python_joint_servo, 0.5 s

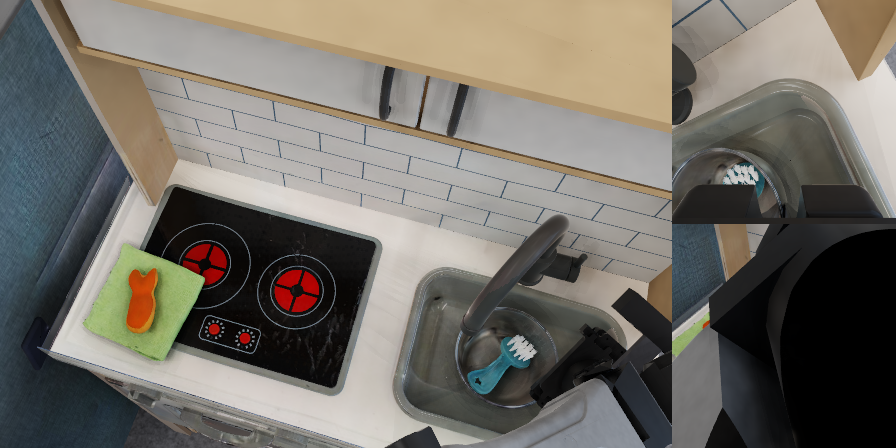R joints -48 143 111 -39 -25 -18, 383 -340 33, 52 6 -85, -36 -89 -28, 4. Camera 159 -163 823, 40 12 -91, 29 -96 0
arm.servo_j([-0.844, 2.493, 1.937, -0.674, -0.439, -0.317])
arm.gripper.move(0.004)

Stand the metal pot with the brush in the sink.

arm.servo_j([-0.842, 2.490, 1.943, -0.686, -0.431, -0.319])
arm.gripper.move(0.030)
